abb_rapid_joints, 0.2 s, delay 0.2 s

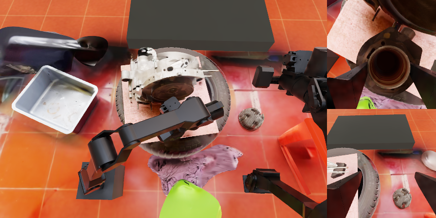R joints -1 69 74 -45 -1 1, 347 -313 492, 76 0 -65, -2 -100 -2, 86. L joints -63 117 102 -81 -22 -101, 220 10 328, 28 25 -93, 60 -80 -3, 57. Camera 4 46 1007, 36 0 -93, 2 -100 1
T_ROB_R: MoveAbsJ [-0.8,69.0,73.6,-45.0,-0.7,1.2], vmax, fine, tool0;
T_ROB_R: g_MoveTo 85.9;
T_ROB_L: MoveAbsJ [-63.4,116.6,101.8,-81.2,-21.6,-101.1], vmax, fine, tool0;
T_ROB_L: g_MoveTo 57.1;

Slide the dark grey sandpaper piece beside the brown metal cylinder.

T_ROB_R: g_MoveTo 86.0;
T_ROB_L: MoveAbsJ [-63.5,116.5,102.1,-81.1,-22.4,-103.0], vmax, fine, tool0;
T_ROB_L: g_MoveTo 86.0;
